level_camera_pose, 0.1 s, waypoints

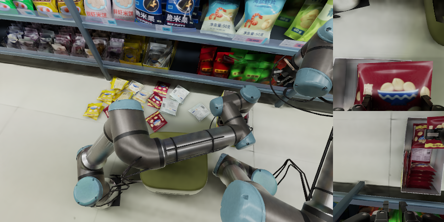R 476 572 432, 18 96 22, -97 14 20, 18. L 318 864 349, -2 100 -6, -98 0 20, 70. Camera 1003, -2 89 46, 100 2 0
R619643358518596522403514520018 L579716337498600494402500520070

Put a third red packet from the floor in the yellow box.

R619643358519596523403514520019 L587718338498600491402500520050
